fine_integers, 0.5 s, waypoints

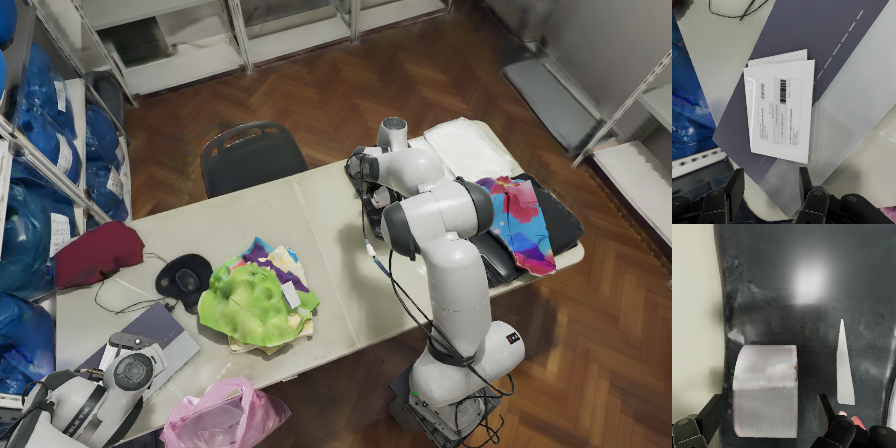R 580 -623 79, 0 0 -100, -28 -96 0, 80. L 517 362 165, 37 38 -85, -60 -60 -53, 50. Camera 65 -8 1217, 39 -31 -87, -62 -79 0
57998,-62316,7906,-31058,4399,23,8014,51728,36209,16539,-24123,9952,-2847,4950

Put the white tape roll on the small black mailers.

57996,-62282,8091,-31077,4375,23,7992,51748,36217,16542,-24123,9950,-2849,4994
